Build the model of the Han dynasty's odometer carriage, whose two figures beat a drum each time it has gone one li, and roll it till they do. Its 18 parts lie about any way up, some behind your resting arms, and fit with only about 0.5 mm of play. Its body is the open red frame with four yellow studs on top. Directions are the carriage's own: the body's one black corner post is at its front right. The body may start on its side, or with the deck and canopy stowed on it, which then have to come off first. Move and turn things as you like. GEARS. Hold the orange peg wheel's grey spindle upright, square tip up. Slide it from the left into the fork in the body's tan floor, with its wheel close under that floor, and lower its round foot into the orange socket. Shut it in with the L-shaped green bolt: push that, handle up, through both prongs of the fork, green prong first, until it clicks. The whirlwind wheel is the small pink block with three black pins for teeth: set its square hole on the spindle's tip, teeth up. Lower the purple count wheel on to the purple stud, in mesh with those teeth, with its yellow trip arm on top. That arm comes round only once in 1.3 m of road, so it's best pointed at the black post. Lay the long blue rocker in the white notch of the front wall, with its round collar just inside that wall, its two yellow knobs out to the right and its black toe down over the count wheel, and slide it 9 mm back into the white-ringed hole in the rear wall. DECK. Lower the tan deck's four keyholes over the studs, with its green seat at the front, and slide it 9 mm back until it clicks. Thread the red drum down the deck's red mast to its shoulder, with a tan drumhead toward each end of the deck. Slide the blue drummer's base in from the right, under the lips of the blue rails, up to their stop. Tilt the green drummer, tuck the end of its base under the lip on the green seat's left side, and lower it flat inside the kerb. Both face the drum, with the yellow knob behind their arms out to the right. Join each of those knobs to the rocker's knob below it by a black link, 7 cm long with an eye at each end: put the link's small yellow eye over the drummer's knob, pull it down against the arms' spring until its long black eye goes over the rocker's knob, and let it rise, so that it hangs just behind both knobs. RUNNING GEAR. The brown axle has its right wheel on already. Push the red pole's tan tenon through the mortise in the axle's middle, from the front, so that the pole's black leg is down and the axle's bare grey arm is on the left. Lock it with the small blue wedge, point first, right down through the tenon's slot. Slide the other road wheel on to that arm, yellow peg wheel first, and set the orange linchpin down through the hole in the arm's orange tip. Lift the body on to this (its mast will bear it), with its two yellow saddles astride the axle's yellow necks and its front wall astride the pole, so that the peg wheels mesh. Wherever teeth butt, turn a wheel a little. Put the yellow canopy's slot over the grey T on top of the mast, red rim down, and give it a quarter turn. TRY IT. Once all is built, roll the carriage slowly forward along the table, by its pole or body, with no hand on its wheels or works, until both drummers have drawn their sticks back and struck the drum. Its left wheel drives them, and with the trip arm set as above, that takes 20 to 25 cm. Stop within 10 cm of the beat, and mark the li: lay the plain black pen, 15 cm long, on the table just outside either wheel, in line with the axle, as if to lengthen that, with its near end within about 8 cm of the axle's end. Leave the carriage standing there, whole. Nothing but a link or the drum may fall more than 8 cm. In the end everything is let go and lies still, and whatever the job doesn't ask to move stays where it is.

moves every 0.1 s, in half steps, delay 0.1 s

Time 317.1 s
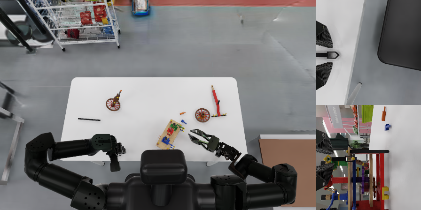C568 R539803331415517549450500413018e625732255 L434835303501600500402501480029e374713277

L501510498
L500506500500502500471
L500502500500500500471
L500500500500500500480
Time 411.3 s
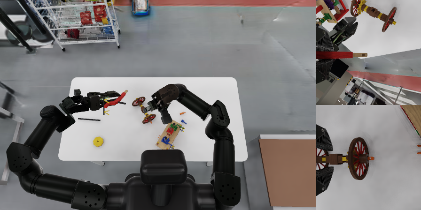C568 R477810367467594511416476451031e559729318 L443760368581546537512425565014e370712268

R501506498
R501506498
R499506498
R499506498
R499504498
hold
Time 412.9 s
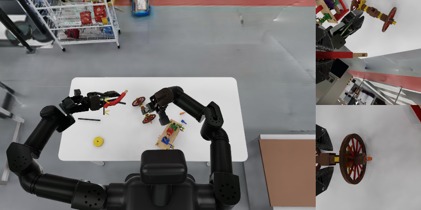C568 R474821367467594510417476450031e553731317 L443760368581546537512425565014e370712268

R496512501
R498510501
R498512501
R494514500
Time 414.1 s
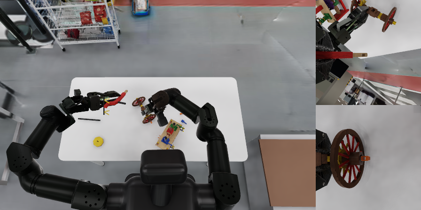C568 R472826367467594510417476450018e549733316 L443760368581546537512425565014e369712267

R500500500500500500483
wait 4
L489480495
L478462490
L468448487497494495490
L466444480492490491490
L472462482485482487490
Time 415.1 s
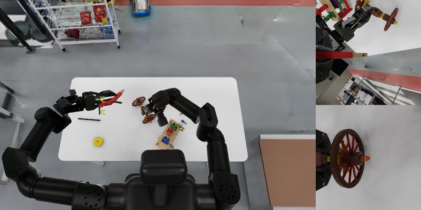C568 R472826367467594510417476450018e549733316 L438753366581545539508427568014e368711262

L484476489482478482490
L493492488478478481490
L493496488476478481490
L495500488476476481490
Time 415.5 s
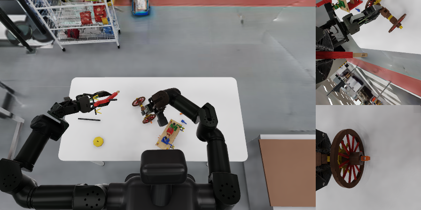C568 R472826367467594510417476450018e549733316 L434749364579541546488438577014e366711252

L497504489478476483490
L501504490478478483490
L500506492478478481490
L500508494478476481490
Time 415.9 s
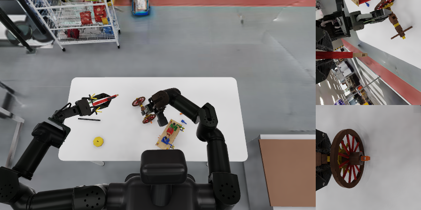C568 R472826367467594510417476450018e549733316 L433750362575539553466454582014e366712244

L500512494478476481490
L504512493478478481490
L502516492476478481490
L504516493476476481490
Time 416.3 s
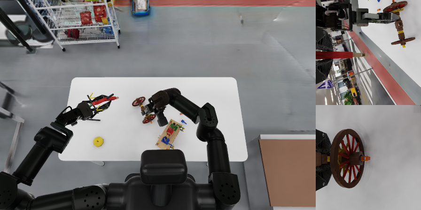C568 R472826367467594510417476450018e549733316 L432753362571538560446474580014e366712240

L504516495478476481490e501488488
L504516493478478481490e500488492
L502522492476478483490
L504522495476476483490
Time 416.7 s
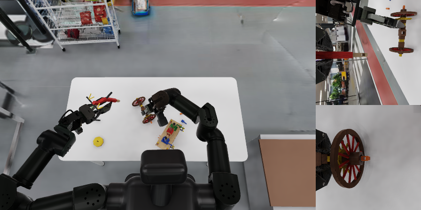C568 R472826367467594510417476450018e549733316 L432757361565539566430496571014e366711237

L506518495478476481490
L506520495478478481490
L504524495476478481490
L506524495476476481490
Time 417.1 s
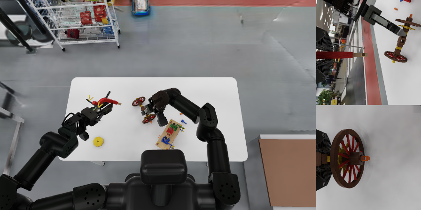C568 R472826367467594510417476450018e549733316 L432761360558542570419517556014e366711236

L507524496478476481490
L508526494478478481490
L508526494476478481490
L507522496478480483490
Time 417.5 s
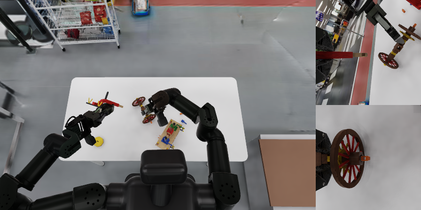C568 R472826367467594510417476450018e549733316 L432766360550547573414537536014e366711237

L509518498483484487490
L507516498487486488490
L507514498487486488490
L507516498487486488490
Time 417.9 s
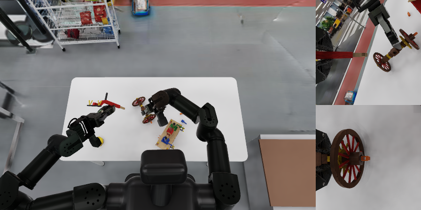C568 R472826367467594510417476450018e549733316 L432769359546551573415549520014e366711238

L509514498489488488490
L507514498490490491490
L504506499495496496490
L504502499
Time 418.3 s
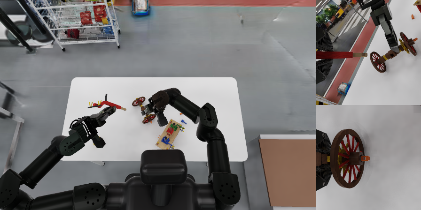C568 R472826367467594510417476450018e549733316 L433772359543553573417555509014e366711239

hold
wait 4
L502510501490490491490
L502520499482480484490
L505526497478476481490
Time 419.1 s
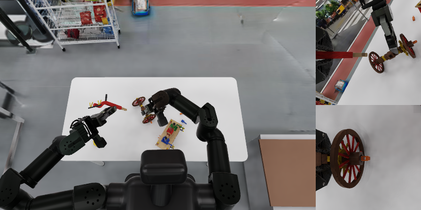C568 R472826367467594510417476450018e549733316 L433773359542555572419559502014e366711240

L507528496476476481490
L507530496476476481490
L507528498478476481490
L507530496476476481490
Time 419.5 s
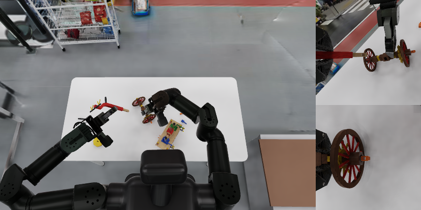C568 R472826367467594510417476450018e549733316 L434779359537561570430568477014e366712244

L507530496476476481490
L507530498478476483490
L507530496478478483490
L509528496476478481490
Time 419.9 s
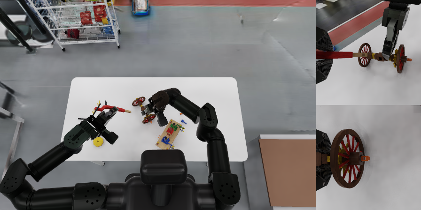C568 R472826367467594510417476450018e549733316 L435785358534569564448570452014e366713249

L507528498476476481490
L506528500478476481490
L506530500478476481490
L506528500478476483490
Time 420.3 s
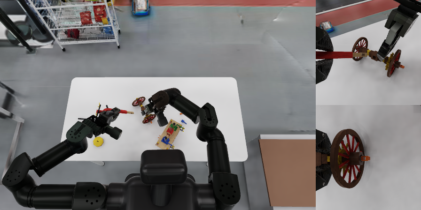C568 R472826367467594510417476450018e549733316 L437791358533575558468567432014e367713255

L506528500478474483490
L506526502478474481490
L505526504478476481490
L505528506478476481490
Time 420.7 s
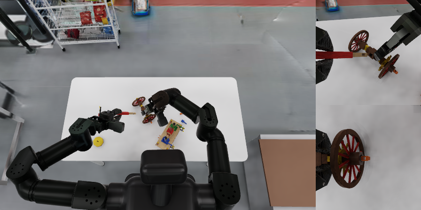C568 R472826367467594510417476450018e549733316 L438797357534579551488558419014e368714260

L505528506480476484490
L505528504480474484490
L505526504478474481490
L505528506478476481490
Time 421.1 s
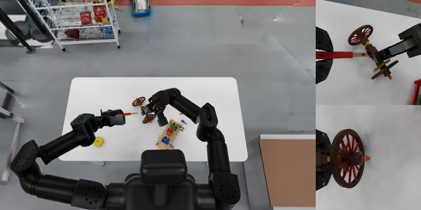C568 R472826367467594510417476450018e549733316 L440803357536582544510543411014e369714267

L504528507478476483490
L507528506478474483490e510520522
L506528508480474484490e509522519
L509530507478474481490
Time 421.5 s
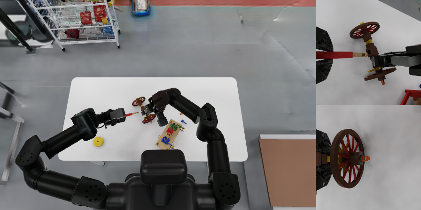C568 R472826367467594510417476450018e549733316 L442809357540584537531525408014e371716272

L509528507480476482490
L502518507488486490490
L502514507490488493490
L507514506488486490490
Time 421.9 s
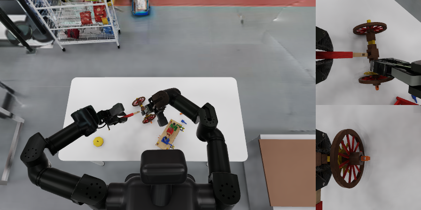C568 R472826367467594510417476450018e549733316 L444813357544584532546510412014e373719275

L503514505491488493490
L501512504495494496490
L505510506
L507512506
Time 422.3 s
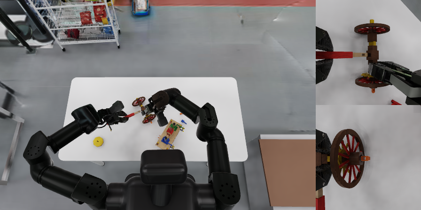C568 R472826367467594510417476450018e549733316 L445816358545584530551503414014e375721278

L509512507499498498490
L505510504
L499506502
hold
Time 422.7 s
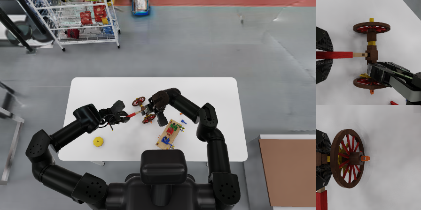C568 R472826367467594510417476450018e549733316 L446818359546584530552502414014e375722279

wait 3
L502500501
L502500499496498499490
L504502499
L505500504
L507500504
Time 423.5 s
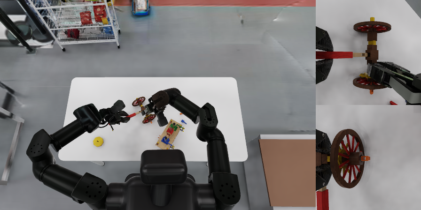C568 R472826367467594510417476450018e549733316 L447818359547584529552500415014e376722280

L505500506
L505500506
L505500506
L505502504
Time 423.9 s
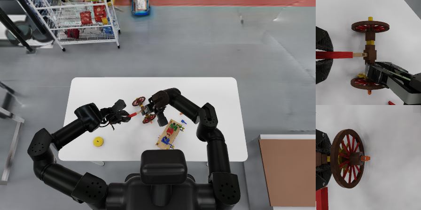C568 R472826368467594510417476450018e549733316 L449818360547584529552500415014e377722281

L505502504
L503502503
hold
hold
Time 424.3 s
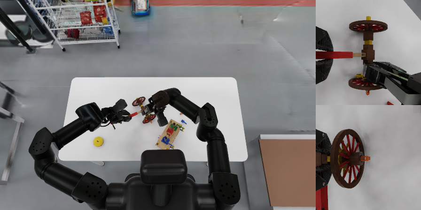C568 R472826368467594510417476450018e549733316 L449818360547584529552500415014e377723282

hold
L501506502502500499490
L505510504504500495490
L505506506501502498490
L505502506497504503490
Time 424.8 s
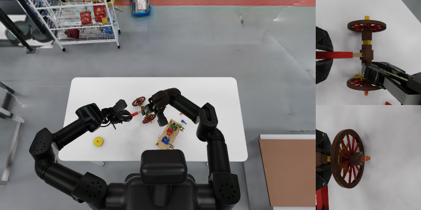C568 R472826368467594510417476450018e549733316 L450819361549582530552500415014e378723282

L507498506496502505490
L509496505496498507490
L513498506499496504490
L515500506504498499490
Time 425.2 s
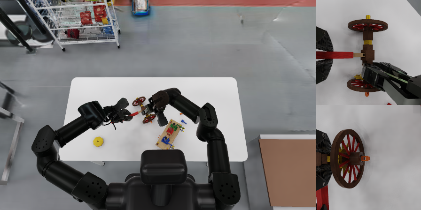C568 R472826368467594511417476450018e549733316 L451820361545585527553499415014e379723284

R497500497 L511502505506500493490
R493500494 L511504505505500491490
R491500493 L511504505502502494490
R490500491 L510502507501506498490
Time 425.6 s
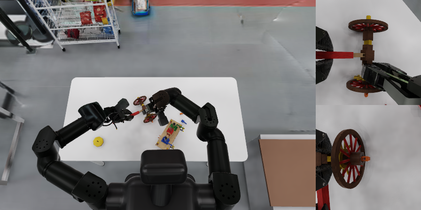C568 R474826369468594512416478450018e549733316 L452820362547583530553500415014e379724284

R489500488 L512498508499504502490
R487500488 L515496506496500505490
R485500487 L513496504
R485500487 L513496504
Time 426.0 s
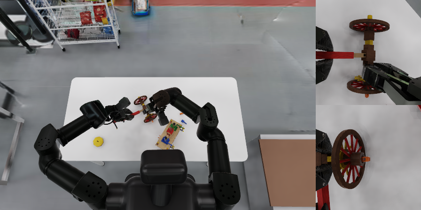C568 R474826370468594512416478451018e549733316 L453821363545585527553499415014e380724286

R485500485 L512496503
R485500485 L512496503
R484500485 L512496503
R484500485 L510496503
R484500485 L510496503
R484500485 L512494501
R484500485 L512494501
R484500485 L510496503
R484500485 L510496503
R484500485 L510496501
R484500485 L512496501
R484500485 L506496500
R484500485 L501496498
R484500485 L497496495
R485500487 L493498494
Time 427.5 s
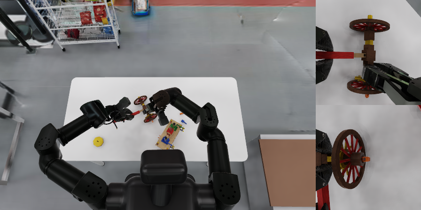C568 R474826369468594512416478450018e549733316 L452821363545585527553500415014e380724286

R491500489 L493498494500500500490
R494500492 L493498494
R497500495 L497498495
L499500498
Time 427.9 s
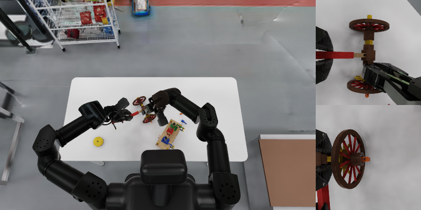C568 R472826368467594511417476450018e549733316 L451821362545585527553499415014e379724285

hold
hold
L503504503503500497490
L505508504504500493490
L506504502502498499490
